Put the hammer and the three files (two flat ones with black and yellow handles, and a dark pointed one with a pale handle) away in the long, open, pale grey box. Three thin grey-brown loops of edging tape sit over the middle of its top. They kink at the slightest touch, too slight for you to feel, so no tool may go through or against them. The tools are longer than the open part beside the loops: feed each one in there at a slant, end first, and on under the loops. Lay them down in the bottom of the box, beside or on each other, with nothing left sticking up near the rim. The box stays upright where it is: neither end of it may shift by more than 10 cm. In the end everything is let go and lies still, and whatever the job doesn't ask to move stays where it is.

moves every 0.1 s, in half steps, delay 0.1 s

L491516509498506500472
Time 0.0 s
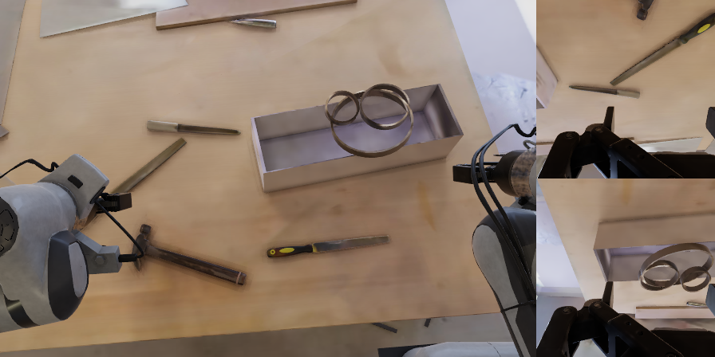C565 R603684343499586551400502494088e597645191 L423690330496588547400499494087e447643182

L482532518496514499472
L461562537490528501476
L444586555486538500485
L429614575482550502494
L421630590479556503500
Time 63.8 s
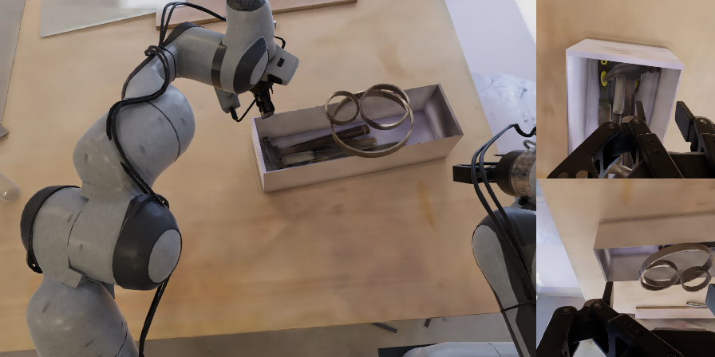C565 R603684343499586551400502494088e597645191 L500726404507600502469500595035e448636294

L486494482
L486494482
L486494482
L486494482
L486494482
L486494482
L486494484
L489494489
L495496495
hold
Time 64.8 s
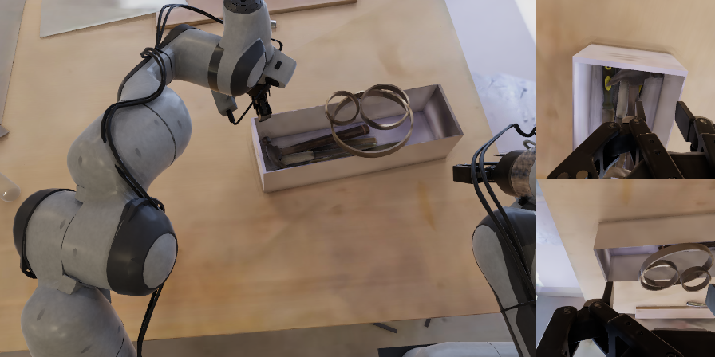C565 R603684343499586551400502494088e597645191 L498725401506600501468501595035e447634292

L503502504
L505504507
L507504509
L507504511
L507504511
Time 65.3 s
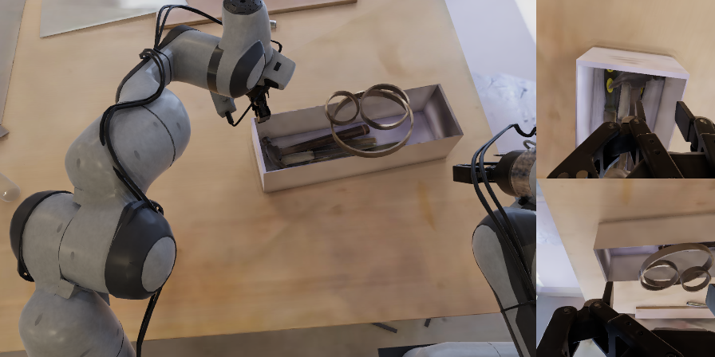C565 R603684343499586551400502494088e597645191 L498725400505600501468501595035e447633291

L507502511
L507502511
L507502511
L507502511
L507502511
L507502511
L505504509
L505504507
L503506506
L503506504
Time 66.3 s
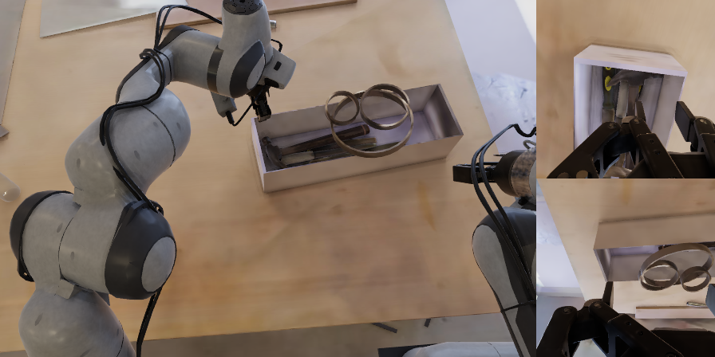C565 R603684343499586551400502494088e597645191 L498724401506600502468500595035e447633291

L503506504
L503506504
L503506504
L503506504
L503506504
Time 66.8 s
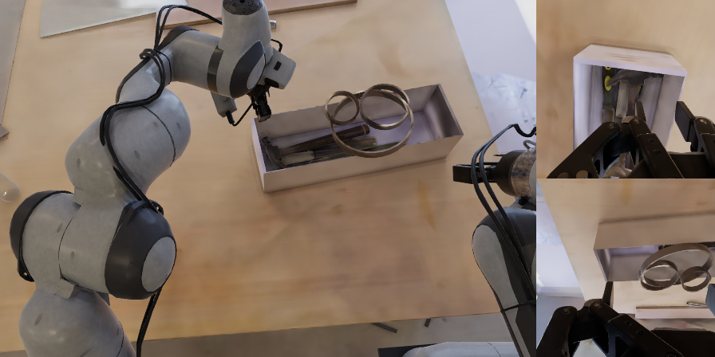C565 R603684343499586551400502494088e597645191 L498724401506600502468500595035e447633291

done
